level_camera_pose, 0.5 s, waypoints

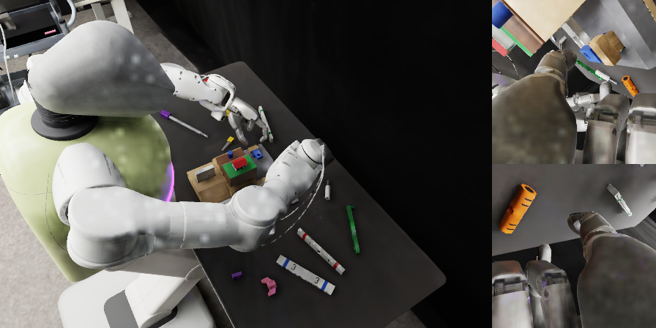R 204 948 759, -20 88 43, -96 -8 -28, 36, tips -43 -70 201, -40 -114 200, -20 -74 103, 1 -77 96, 20 -84 87. L 26 940 813, 19 66 -73, 93 12 35, 45, tips -49 66 202, -47 120 202, -20 74 102, 0 76 96, 18 82 86. Camera 1023, 0 80 60, 100 0 0
R551737440480588543404492472036t500500500i500500500m500500500r500500500l500500500 L507735453519566427593512535045t500500500i500500500m500500500r500500500l500500500

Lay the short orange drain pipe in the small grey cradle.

R556745435489592537404500472039t500499500i500501500 L507735453519566427593512535048
